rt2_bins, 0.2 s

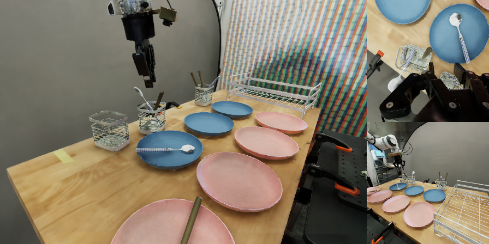R 641 297 208, -2 -19 -98, -63 76 -13, 38. Camera 230 630 319, 59 -69 -42, -75 -66 3

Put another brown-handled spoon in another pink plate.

0 130 122 118 125 127 122 141
